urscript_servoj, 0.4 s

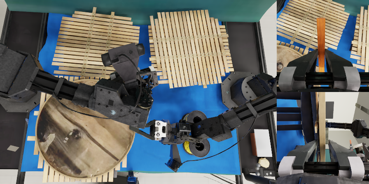R joints 32 15 35 42 -57 -115, -163 15 202, 4 100 -1, 1 0 100, 20. L joints -17 27 -33 42 119 -112, -2 52 283, 68 23 -69, 32 -95 0, 13. Camera -184 28 791, 23 -5 -97, 2 -100 5
servoj([0.5611, 0.2694, 0.6048, 0.7254, -0.9985, -1.9985]) # right
rq_move(172) # right
servoj([-0.2922, 0.4793, -0.5740, 0.7364, 2.0758, -1.9566]) # left
rq_move(202) # left

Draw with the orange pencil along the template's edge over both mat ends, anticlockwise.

servoj([0.5605, 0.2698, 0.6048, 0.7262, -0.9993, -1.9985]) # right
rq_move(213) # right
servoj([-0.3011, 0.4641, -0.5081, 0.7158, 2.0435, -2.0018]) # left
rq_move(224) # left
